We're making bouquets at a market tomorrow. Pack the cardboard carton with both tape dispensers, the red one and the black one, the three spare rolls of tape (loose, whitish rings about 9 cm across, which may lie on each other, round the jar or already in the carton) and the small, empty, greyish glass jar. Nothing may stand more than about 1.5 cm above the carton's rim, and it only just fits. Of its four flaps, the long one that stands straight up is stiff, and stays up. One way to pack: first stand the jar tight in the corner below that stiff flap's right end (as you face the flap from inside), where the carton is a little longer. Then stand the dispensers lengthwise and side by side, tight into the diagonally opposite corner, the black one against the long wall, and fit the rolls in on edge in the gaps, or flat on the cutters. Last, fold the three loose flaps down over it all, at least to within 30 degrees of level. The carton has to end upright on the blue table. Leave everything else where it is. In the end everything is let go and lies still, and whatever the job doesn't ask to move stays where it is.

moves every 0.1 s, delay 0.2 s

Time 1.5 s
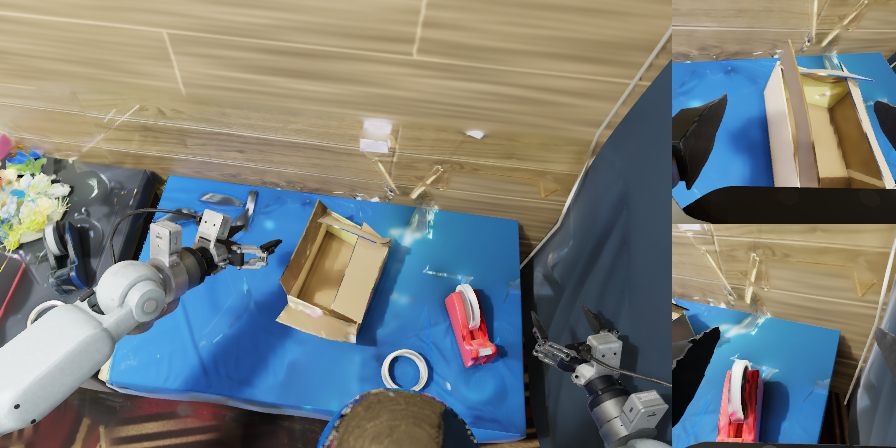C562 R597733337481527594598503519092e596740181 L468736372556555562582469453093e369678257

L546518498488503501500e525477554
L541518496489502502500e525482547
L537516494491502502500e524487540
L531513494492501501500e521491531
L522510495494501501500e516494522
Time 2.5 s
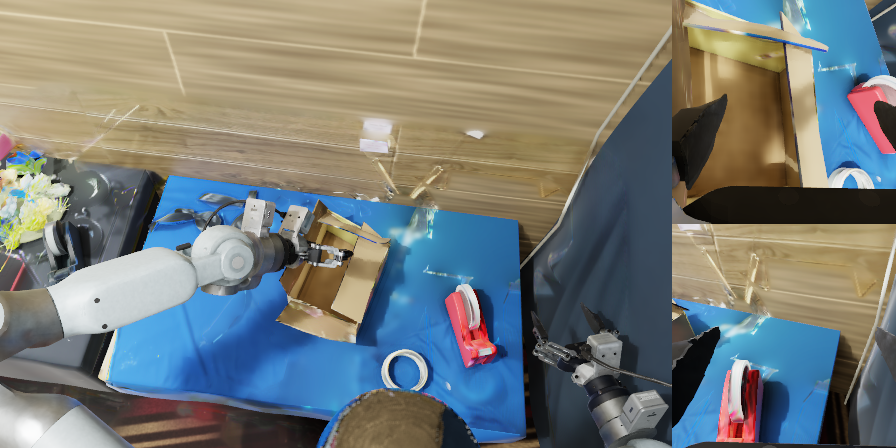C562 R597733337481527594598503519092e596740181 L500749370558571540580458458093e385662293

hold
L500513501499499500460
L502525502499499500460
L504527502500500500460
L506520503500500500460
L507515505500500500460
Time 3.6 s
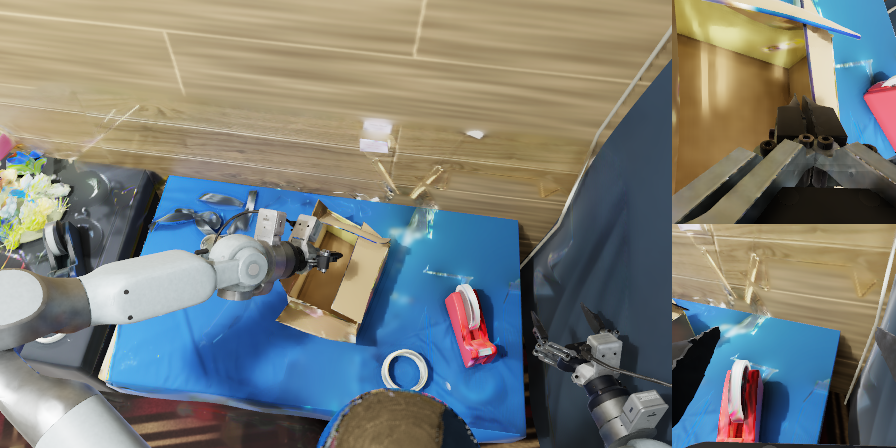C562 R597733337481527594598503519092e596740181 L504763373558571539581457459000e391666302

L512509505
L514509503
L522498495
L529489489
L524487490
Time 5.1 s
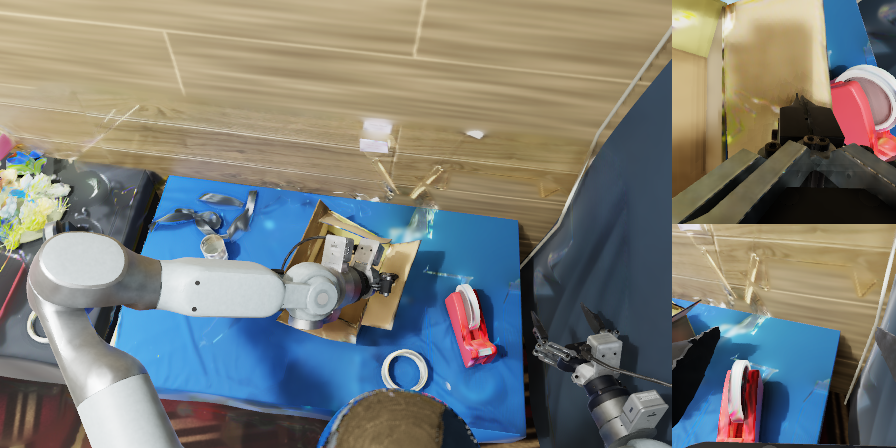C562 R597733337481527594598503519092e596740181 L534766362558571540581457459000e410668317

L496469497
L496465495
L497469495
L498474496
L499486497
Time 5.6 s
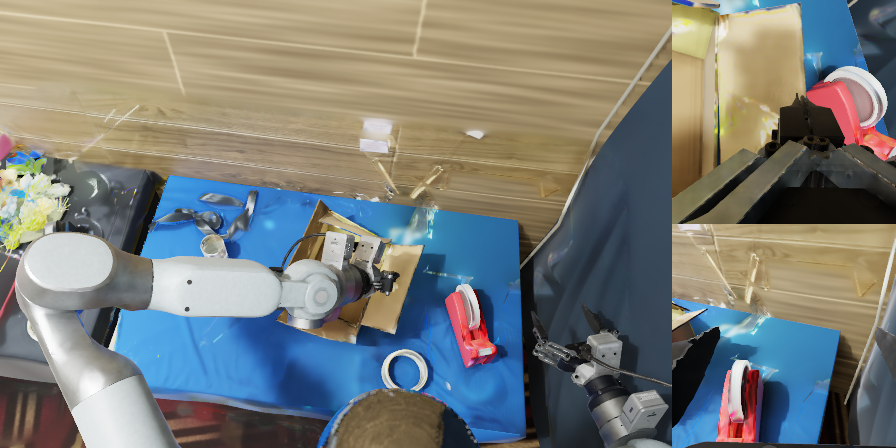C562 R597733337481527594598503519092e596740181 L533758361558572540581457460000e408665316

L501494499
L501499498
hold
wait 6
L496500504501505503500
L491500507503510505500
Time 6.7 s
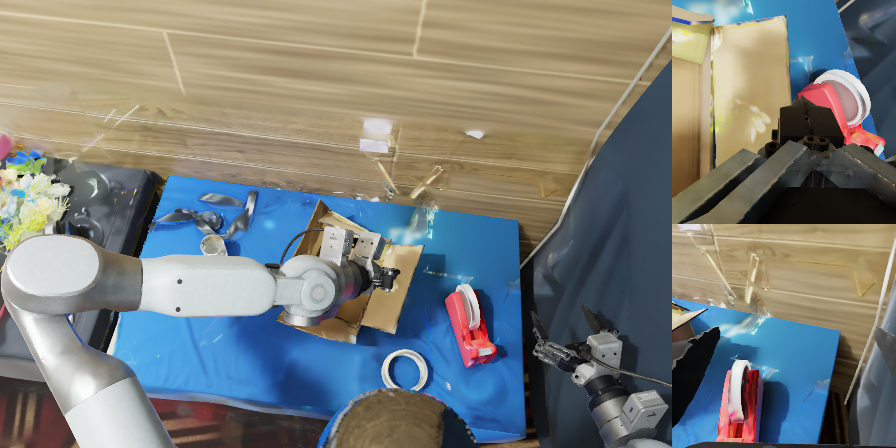C562 R597733337481527594598503519092e596740181 L532753360558571540581457459000e406662314

L485499516505512506500
L482500517504514507500
L481499519505515508500
L480499520505515508500
L480500518505515508500
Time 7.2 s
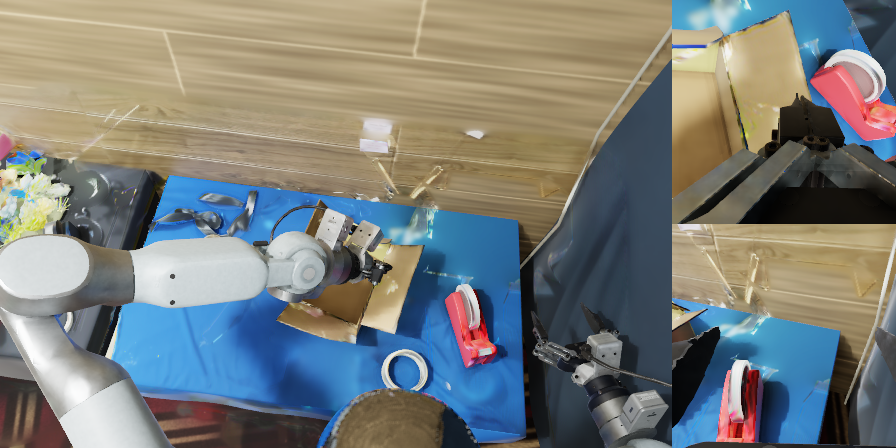C562 R597733337481527594598503519092e596740181 L528752362558575530573468440000e405658312

L481499519505514508500
L482499517505515508500e512479500
L482499517505516508500e517474501
L479500519505515509500
L480500519505515508500
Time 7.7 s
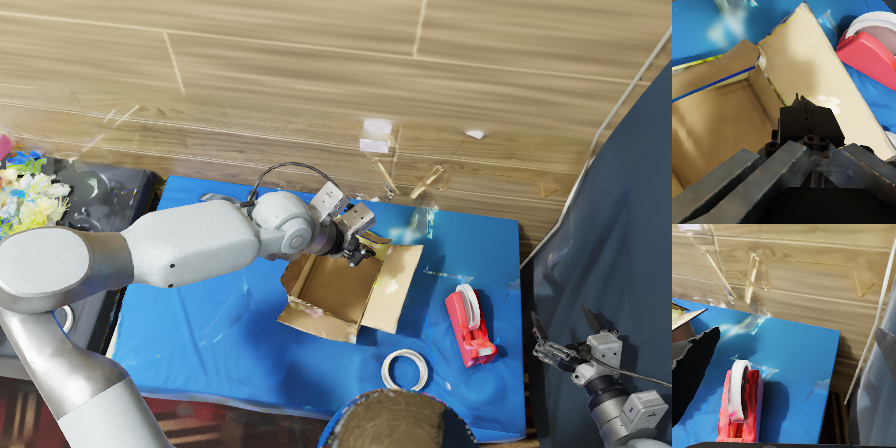C562 R597733337481527594598503519092e596740181 L519752369555581520555483418000e408652311

L481500518505515508500e522479502
L481500518505515508500e526476503
L481499519505515508500
L480499519505515508500
L484499516504513507500
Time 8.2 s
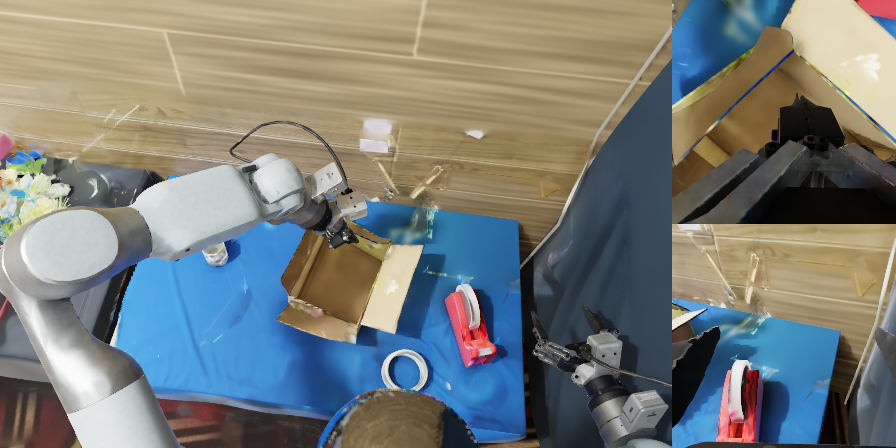C562 R597733337481527594598503519092e596740181 L510752375547587511530496405000e417642312

L487499513504510505500e518490502
L499514509502505503500e518499507
L507528506
L508524501
L511518508
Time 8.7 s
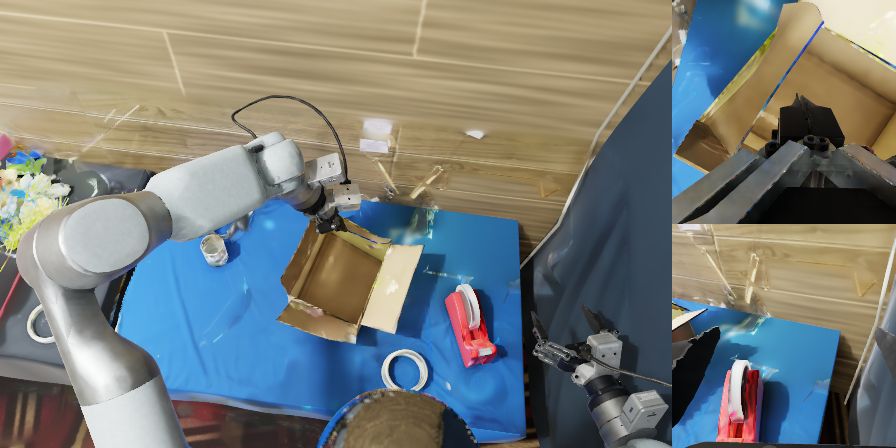C562 R597733337481527594598503519092e596740181 L506755381541591508513503401000e425639315

L517518519
L517520517
L513507524
L513495532
L513490536
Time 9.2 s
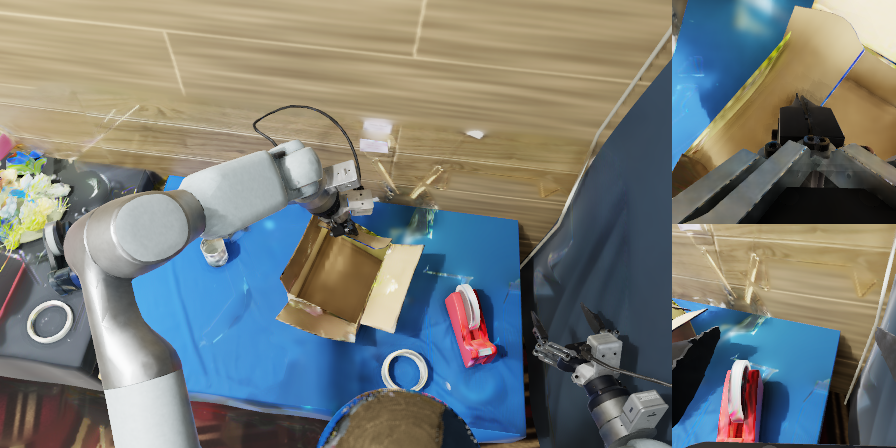C562 R597733337481527594598503519092e596740181 L512765386540591507513502401000e434648321

L510494534
L508498532
L503490520
L498479509e495497498
L495468503501500500530e488488494
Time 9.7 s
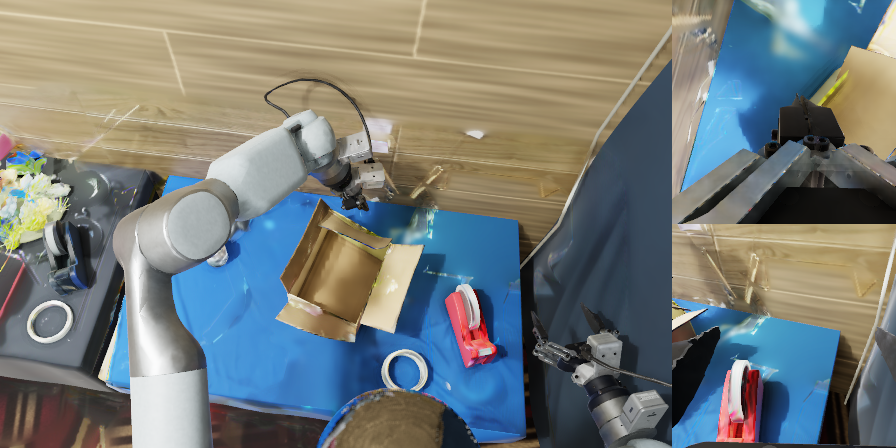C562 R597733337481527594598503519092e596740181 L518762400541591507513502401000e443652325

L496464501501500499530
L497469500501500500526
L497475499500500500510
L498488498
L498497500
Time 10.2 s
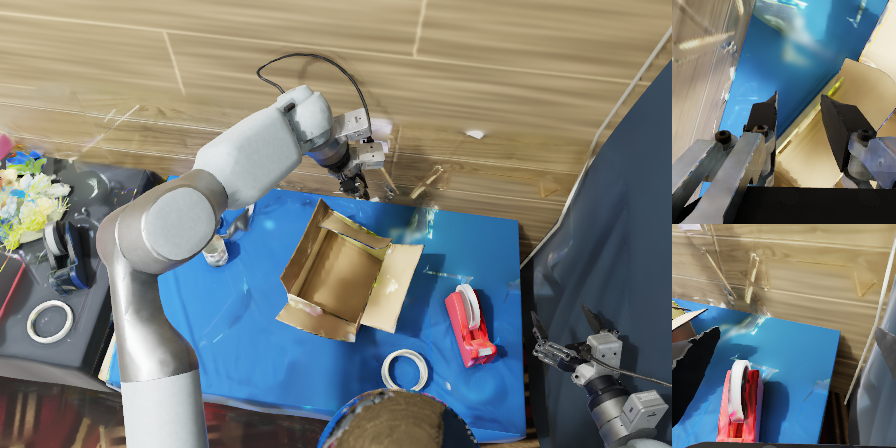C562 R597733337481527594598503519092e596740181 L516747401541591508513503401029e441648323

L499502500
L499502500
hold
hold
hold
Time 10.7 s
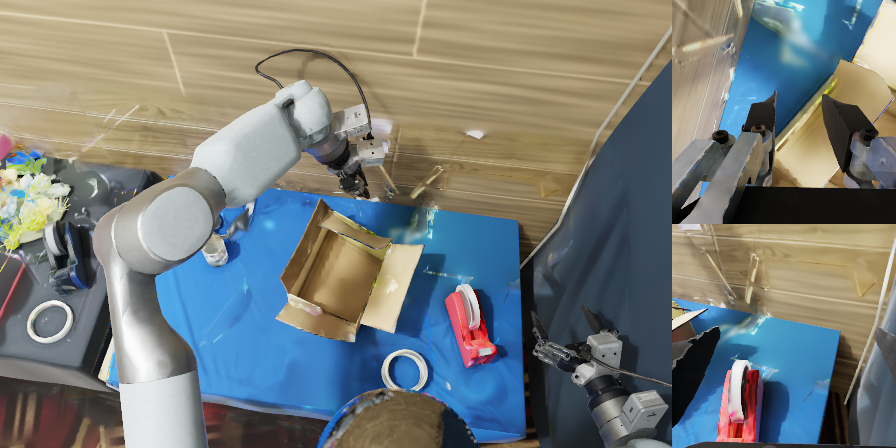C562 R597733337481527594598503519092e596740181 L516746401541591508513503401029e440646322

L493504487500500500471
L486507474500500500471
L490506478499501500479
L492507476
L488508472
L483509465
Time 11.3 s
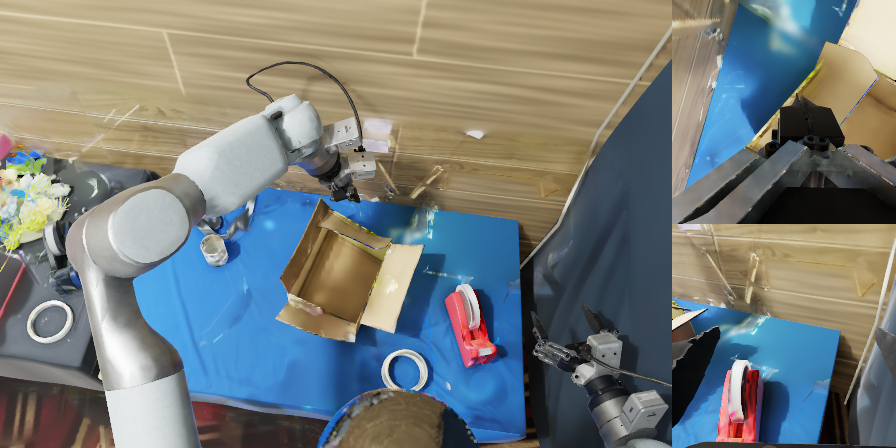C562 R597733337481527594598503519092e596740181 L511748394541591508513503401000e433644320

L486514464e481488487
L489519466e486491490
L490519470
L498525481
L506531491
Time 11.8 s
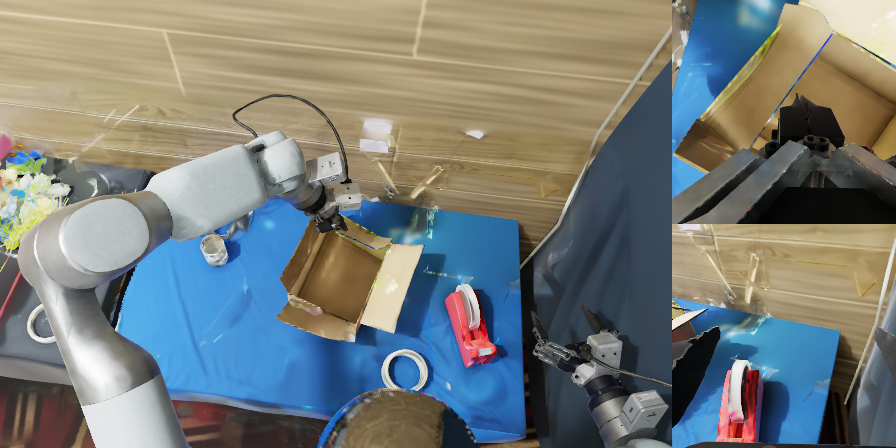C562 R597733337481527594598503519092e596740181 L505754380541591508513503401000e424640315

L506529494
L507527496
L508528500
L512518511
L515502524
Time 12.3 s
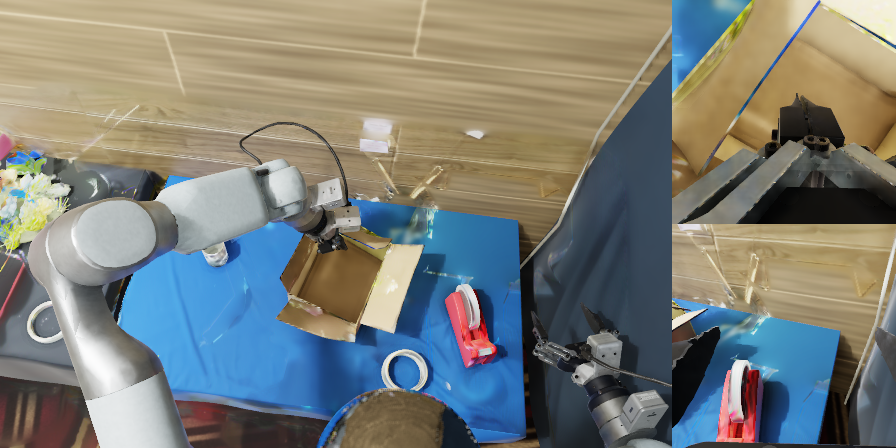C562 R597733337481527594598503519092e596740181 L506768377541591508513503401000e425645318

L517487535
L515484534
L513482535
L512482535
L509486531
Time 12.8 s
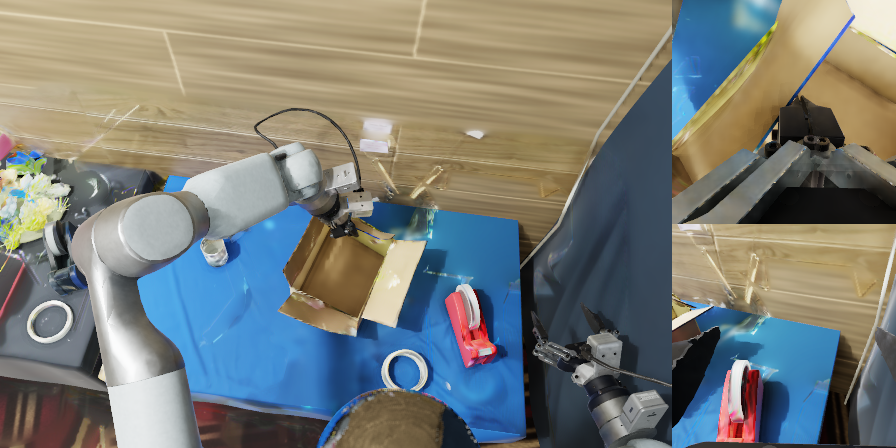C562 R597733337481527594598503519092e596740181 L512767387541591507512502401000e434650323

L508490527
L503485516
L499477506
L497467501501499500530
L496463498501499500530e488482491
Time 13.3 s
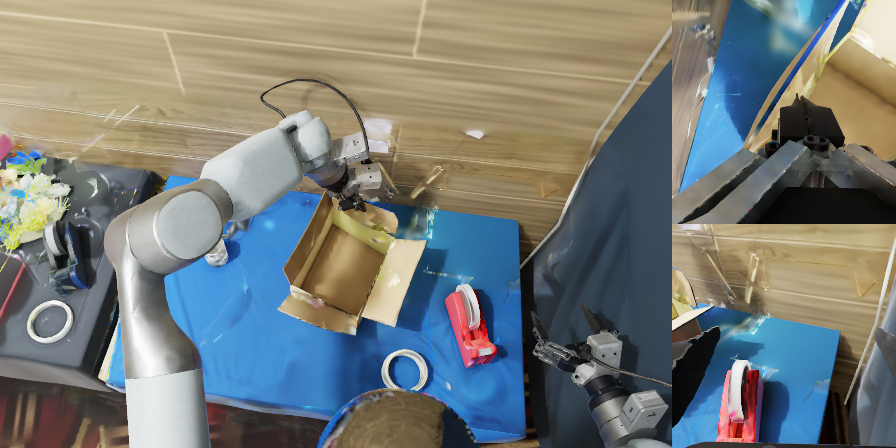C562 R597733337481527594598503519092e596740181 L515760398541591507512502401000e441652325

L497467497500500500526e489486492
L498473497500501499510
L500486498
L500495500
hold
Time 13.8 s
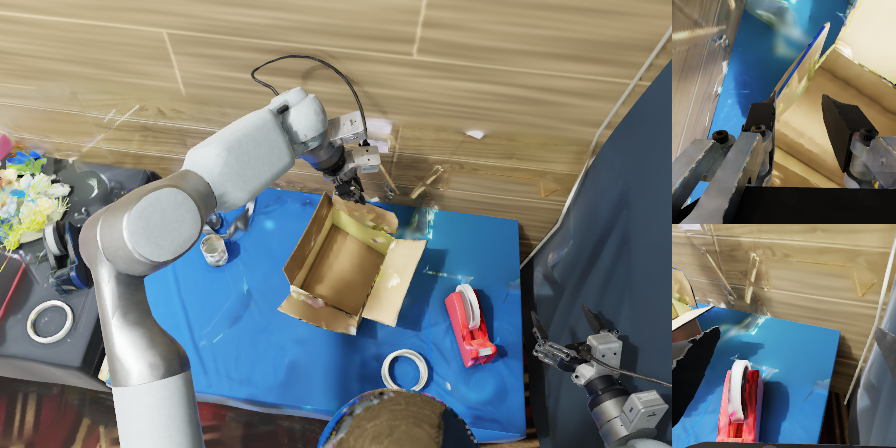C562 R597733337481527594598503519092e596740181 L513746398541591508513503401029e437645321

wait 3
L496499503500498500500e499498499
L480496511502494500500e493494495
L455491524504489501500e483487490
L430487534506483501500e474483484
L410484538508477500500e467479478
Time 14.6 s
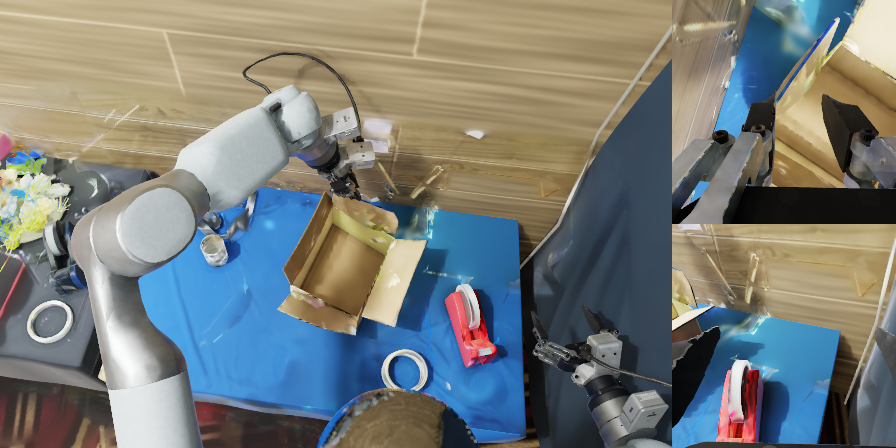C562 R597733337481527594598503519092e596740181 L508744401541591512518505402030e434642319

L390482535509473499500e461477471
L372482528508469499500e457479466
L358485518508465498500e455482462
L350490503507463497500e454486458
L347500484505461496500e453491455
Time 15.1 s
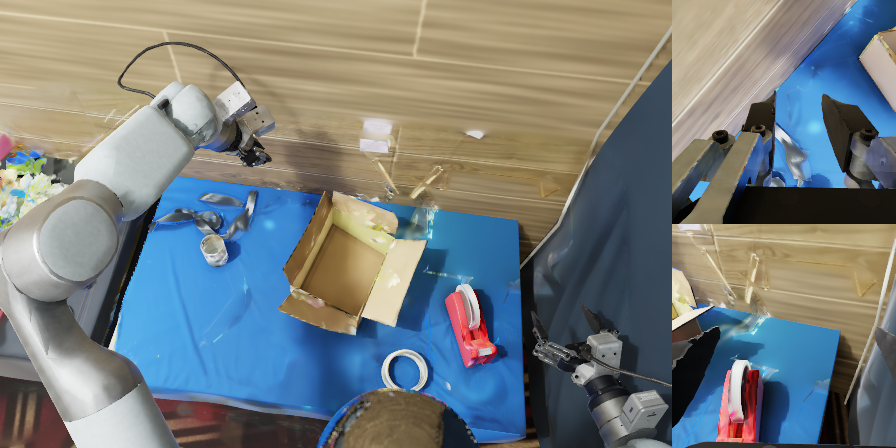C562 R597733337481527594598503519092e596740181 L455735418529586542561517422030e417633306

L351511467504460494500e455497454
L363524450502461493500e458503454
L379537435500462492500e461508456
L400546428498465492500e466512460
L423551425496469492500e471515465
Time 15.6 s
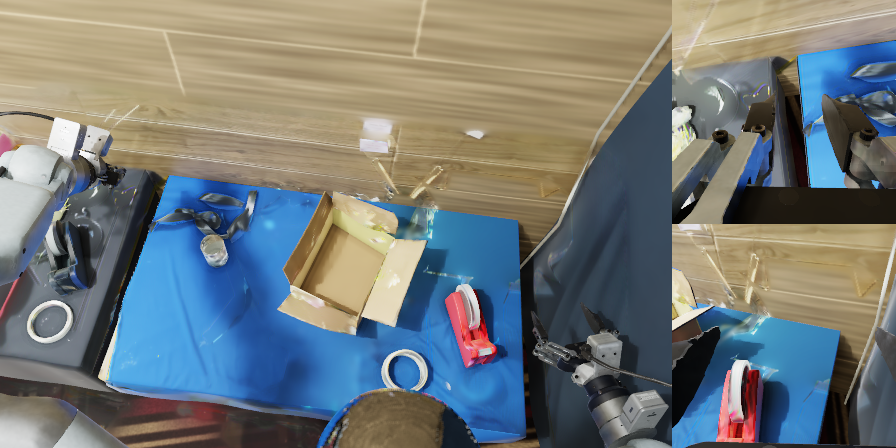C562 R597733337481527594598503519092e596740181 L381739404499580560597514482030e395631283

L444550429495473492500e476516471
L463546439495478492500e481515477
L478536454496485494500e487512484
L489521472498491497500e492507490
L496507489499496499500e497502495
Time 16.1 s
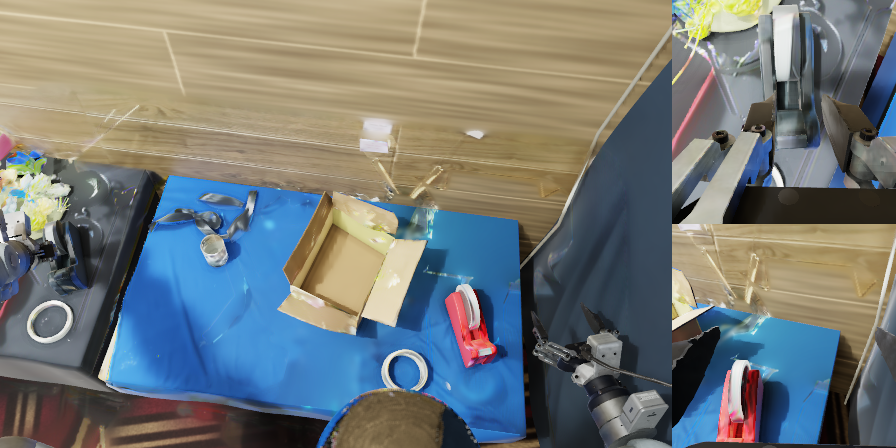C562 R597733337481527594598503519092e596740181 L349762370483585549595502530030e382637268

hold
hold
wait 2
L495511506
L490522512
L488531514
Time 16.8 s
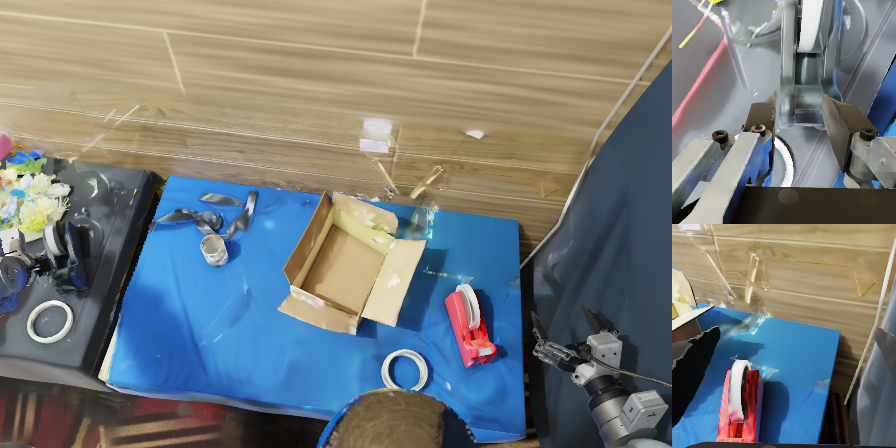C562 R597733337481527594598503519092e596740181 L347766366482586547594501535030e380640266

L489531517
L491526515
L492525513
L493525514
L494522512
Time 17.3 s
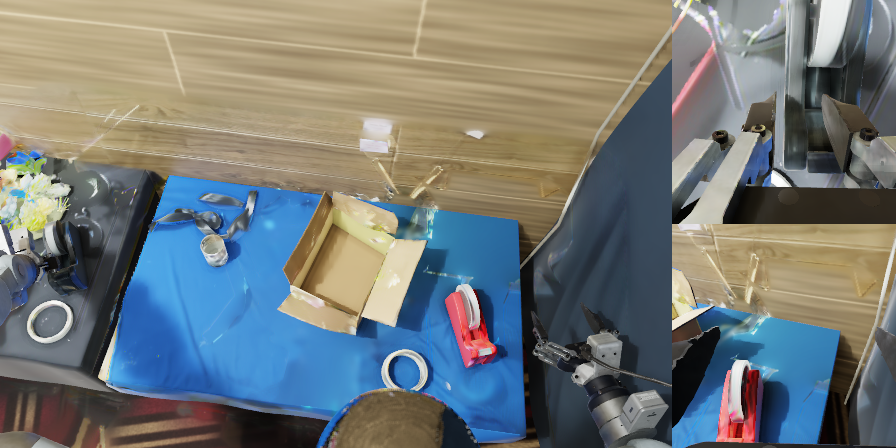C562 R597733337481527594598503519092e596740181 L343780373482587547594500535030e377653273

L494516510
L497507507501501500471
L498502503501501500471
L498500500500500501479
L499500500500500501486
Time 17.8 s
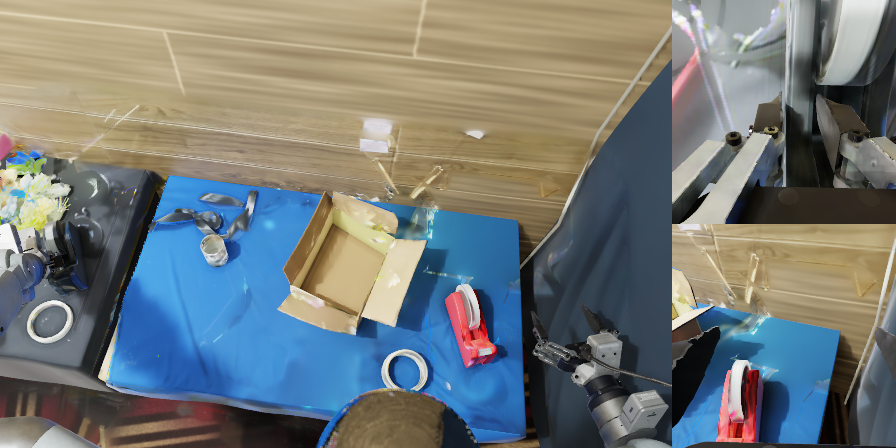C562 R597733337481527594598503519092e596740181 L341788377483586547594500535019e378660280

L499500500500500500485
L499500500500500500486
L501487504
L504473508
L506455513
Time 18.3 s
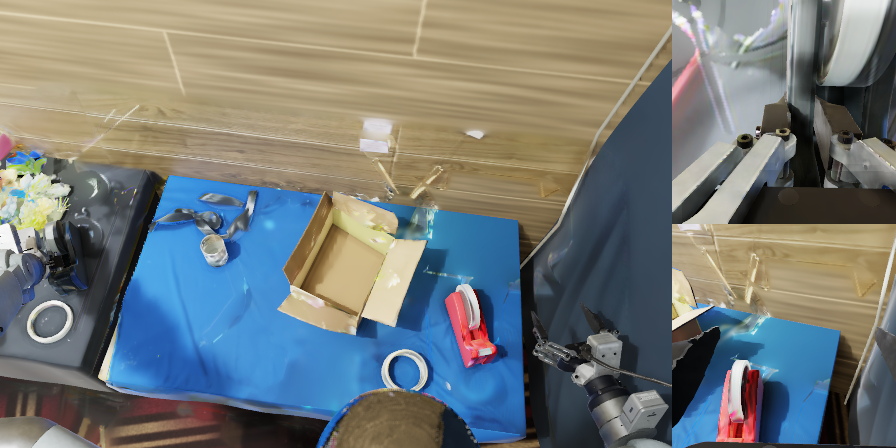C562 R597733337481527594598503519092e596740181 L341788377482587547594500535016e378659280

L507445514
L512445508
L519447505
L529451503
L532454503e515463491
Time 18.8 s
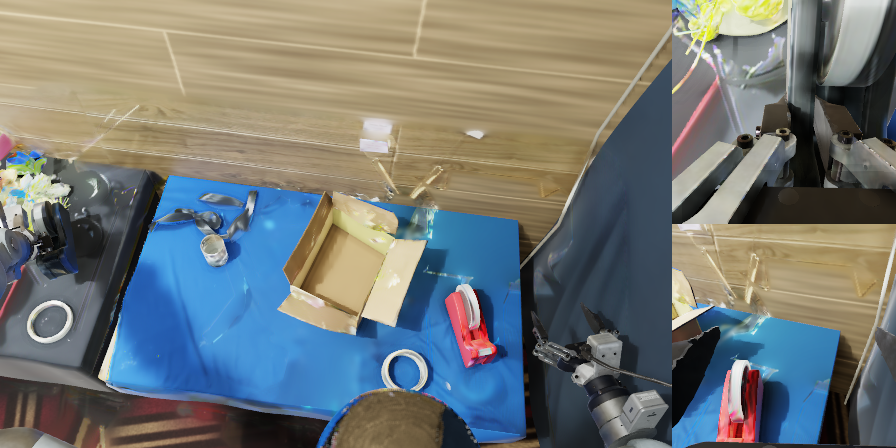C562 R597733337481527594598503519092e596740181 L344767379482587546593501536016e379649274

L529462502e517466496
L522469502
L511483501
L506492502
L501497501
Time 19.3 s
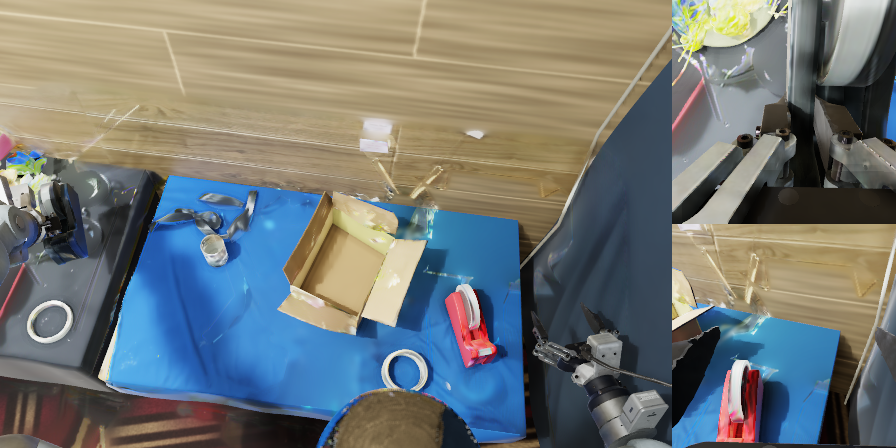C562 R597733337481527594598503519092e596740181 L356750379482587547594500535016e384635269

L501496502
L501496503
L501495504
L500495503
L500496503
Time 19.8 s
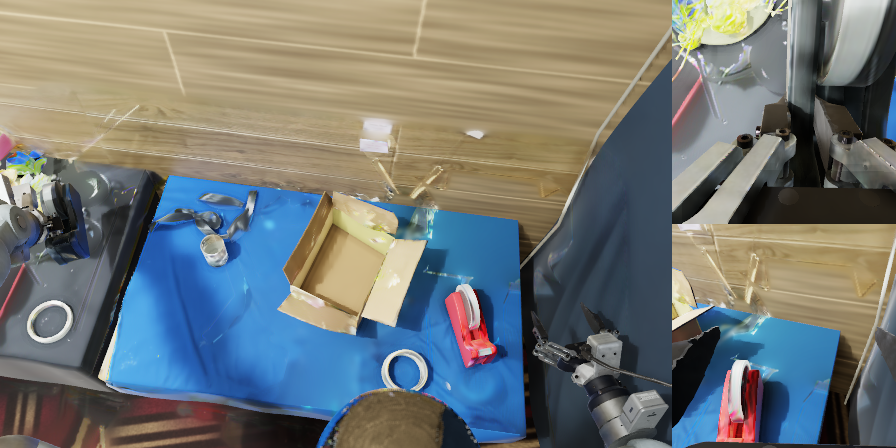C562 R597733337481527594598503519092e596740181 L357750379482587546594500535016e385634269

L500498502
hold
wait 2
L504499503e501499501
L517495510501502501490e504497505
L536490520502506502490e508494509
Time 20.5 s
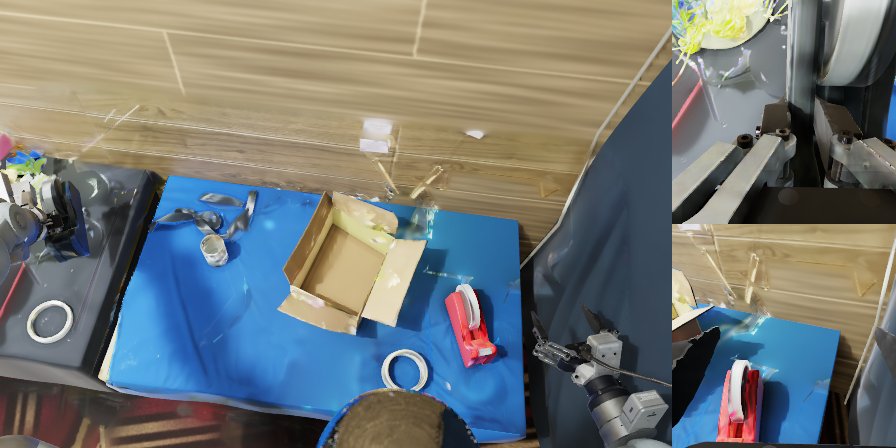C562 R597733337481527594598503519092e596740181 L357749380482586547594500535016e385634269

L557487528502509502490e512492514
L576486531502511502490e516491519
L593487531502514502490e519491523
L610491527502516501490e522492527
L622495518501517501490e525494530
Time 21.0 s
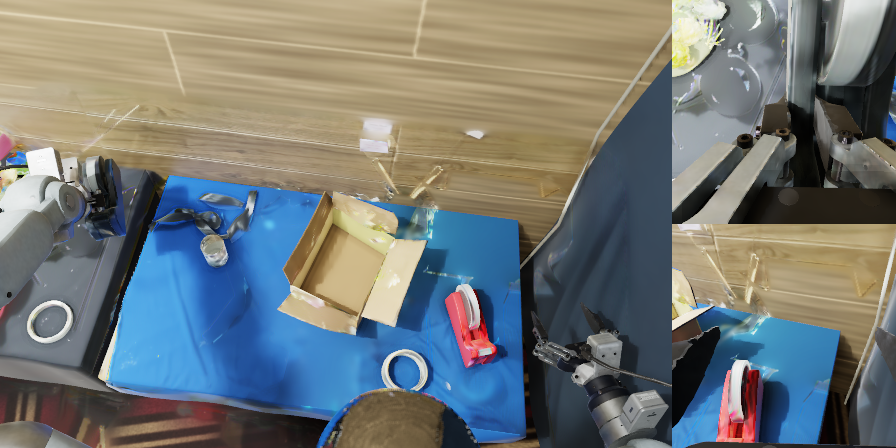C562 R597733337481527594598503519092e596740181 L381742392485584552597503523016e391631276

L631500506500519501490e527496532
L636505494499520500490e528499533
L636509480498519499490e529503533
L630510468497519499490e528505532
L620511458497519499490e527507529
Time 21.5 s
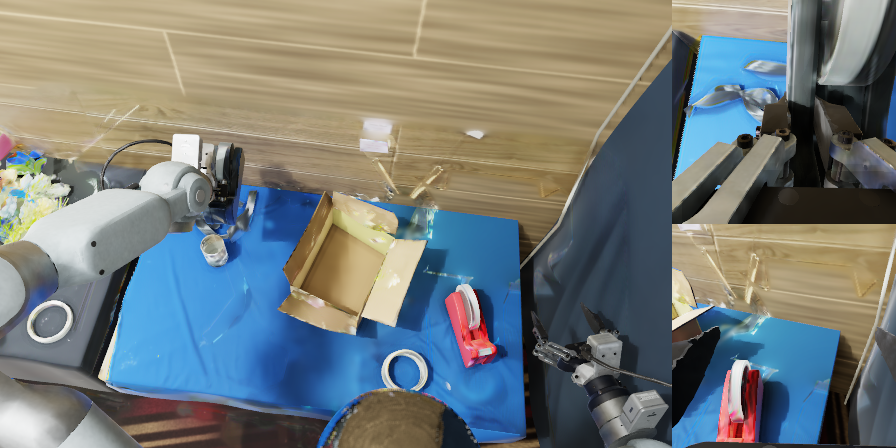C562 R597733337481527594598503519092e596740181 L443741399500583555600505493016e403628291

L606510453497517498490e525508526
L589509451497515498490e522509522
L570506455498512498490e518508517
L550504464498509498490e513507512
L529502477499505499490e507505507
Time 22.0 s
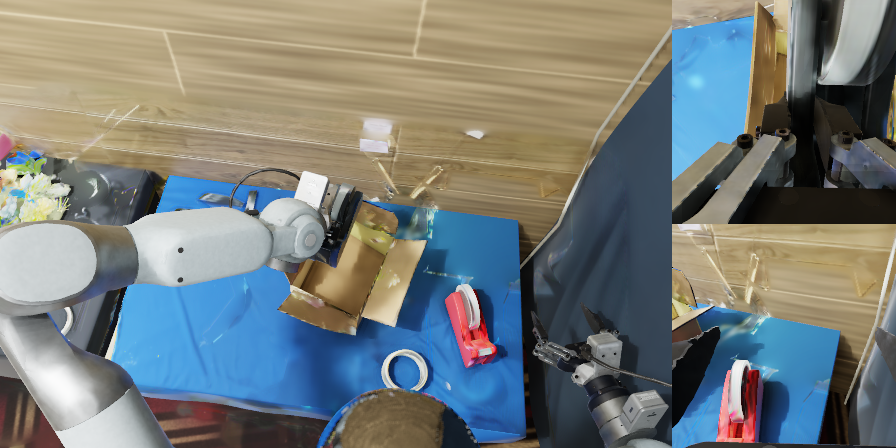C562 R597733337481527594598503519092e596740181 L497745379517585549593502464016e416632305

L510501491e502502503
L501500498
hold
hold
hold
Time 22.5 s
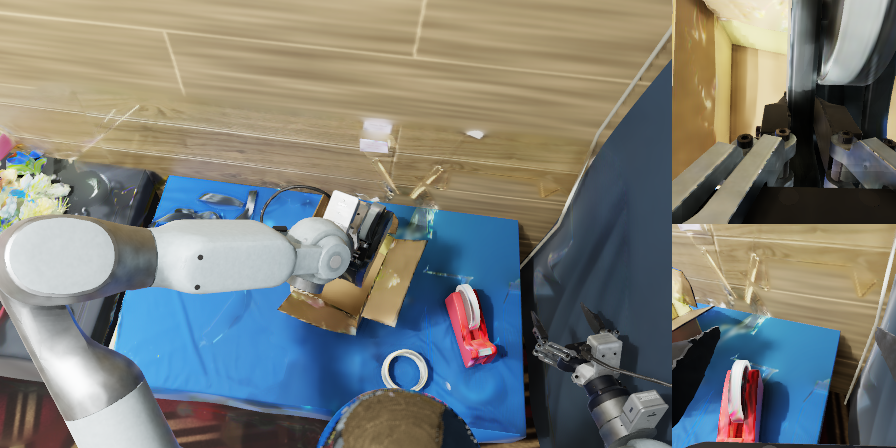C562 R597733337481527594598503519092e596740181 L508746372521586547591500459016e420634309

L498515500
L497530501
L496529498
L497527499e499521512
L499530502501499500490e500525514
L496539500
L498536499
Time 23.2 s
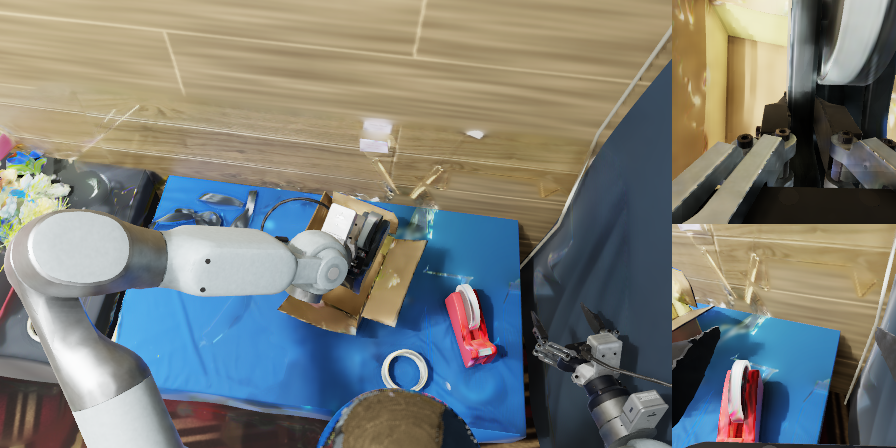C562 R597733337481527594598503519092e596740181 L508757372521585548591501459016e421640313

L498533500
L499532499
L499531498
L500530498
L500529498
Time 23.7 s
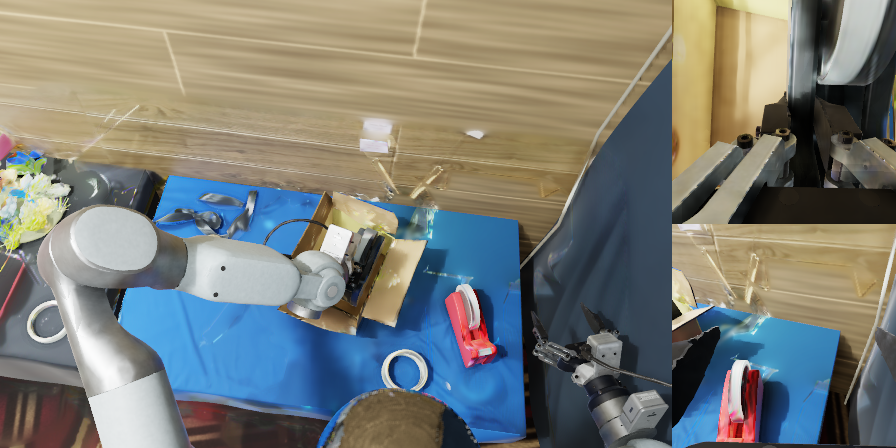C562 R597733337481527594598503519092e596740181 L507774372521586548592500460016e424651319

L500529496
L501529493
L502526492
L502522492
L501512495500499501514
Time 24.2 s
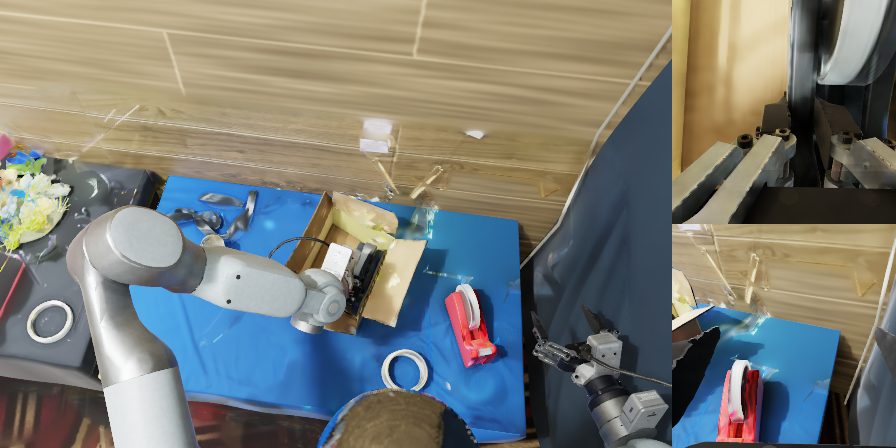C562 R597733337481527594598503519092e596740181 L508788370521586548592500460016e428659324

L500504498500500501508
L500502498500500500507
L498503497
L497504497
L497504496
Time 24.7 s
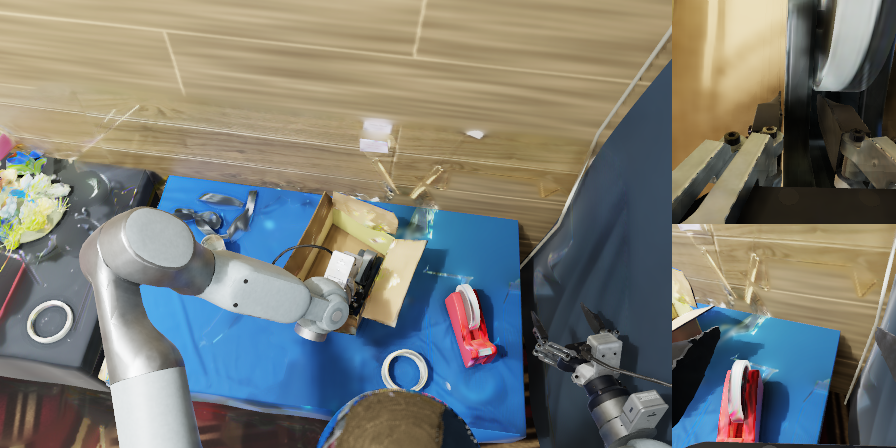C562 R597733337481527594598503519092e596740181 L509791369520585549592501460023e430662325

L497504497
L496490492
L494476487
L496460489
L499451492
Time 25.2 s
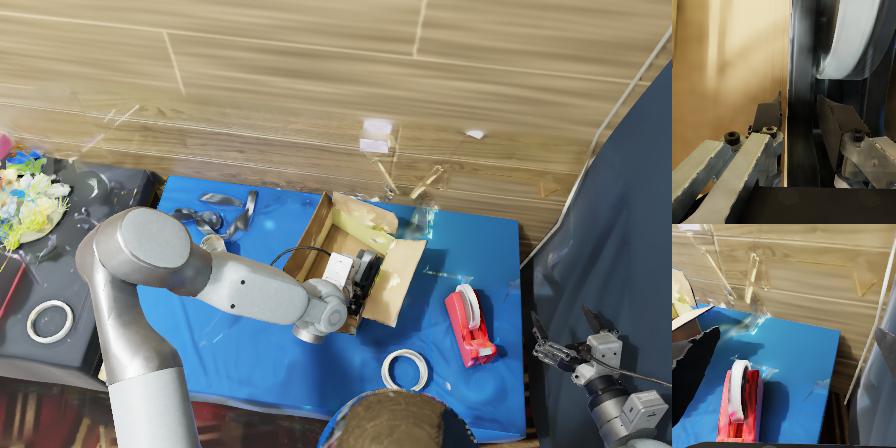C562 R597733337481527594598503519092e596740181 L507788366519585548592501461023e427658323

L501443496
L502440497
L502448498
L502457499
L500478498e489495492
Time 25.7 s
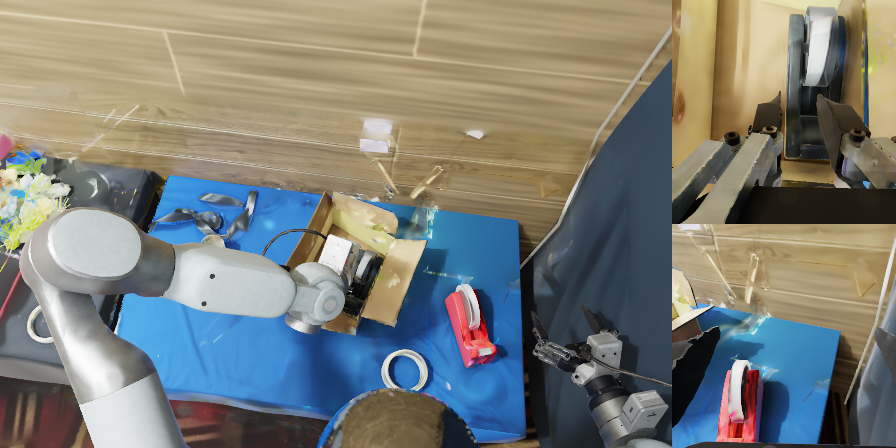C562 R597733337481527594598503519092e596740181 L506765364519586548592501461023e420645316

L501491500e494502498
hold
hold
hold
L490496505500499501500e494497495
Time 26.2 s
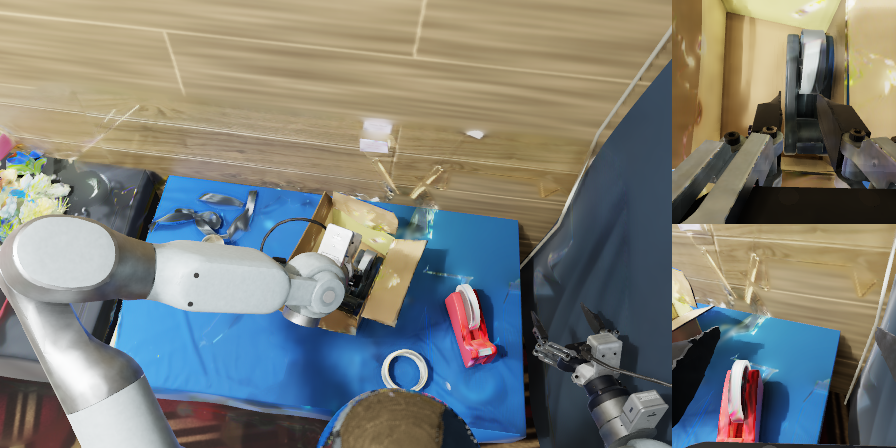C562 R597733337481527594598503519092e596740181 L506756364520585548592501460023e415641310

L462486516501494502500e475493481
L431476526503489501500e455491464
L418473524503487500500e446494454
L428478514502488499500e452500455
L455486505501492499500e469503470
L481495500e487501487
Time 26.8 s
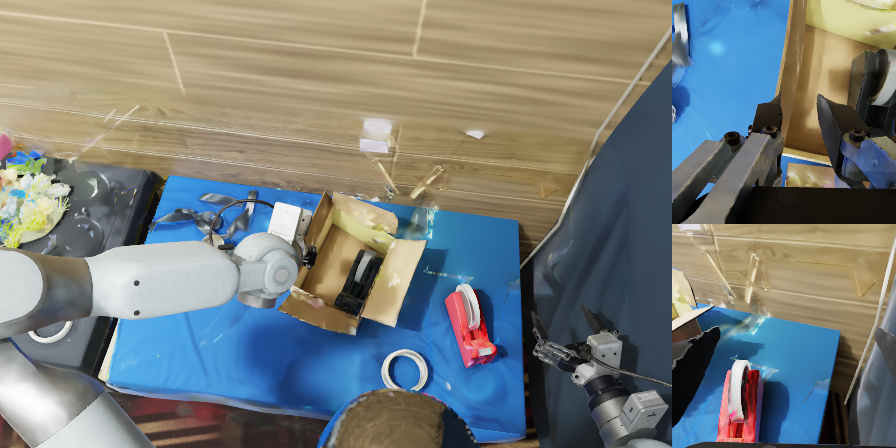C562 R597733337481527594598503519092e596740181 L479747372512584553597503474023e401639298

L496499499
hold
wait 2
L482513510498496499500e495507499
L438544526494488498500e485522498
L393573530491481499500e477533495
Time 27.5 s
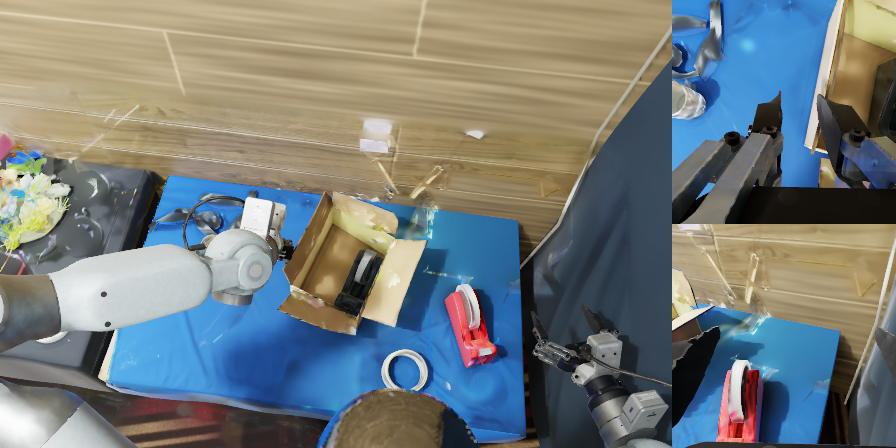C562 R597733337481527594598503519092e596740181 L471746373510584553598502479023e393641291

L397568518492482501500e481529494
L447534506496491502500e492514497
L488506503
L501499502
hold
